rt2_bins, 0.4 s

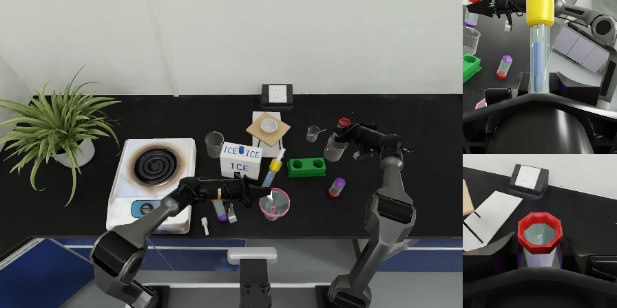R 561 -387 197, 80 33 -50, 37 -93 -2, 38. L 272 -69 267, 12 -98 -16, -87 -18 46, 22. Camera -117 17 998, 57 1 -82, 0 -100 -2

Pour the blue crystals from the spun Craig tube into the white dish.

0 129 123 118 126 129 129 255 128 128 128 128 128 128 255
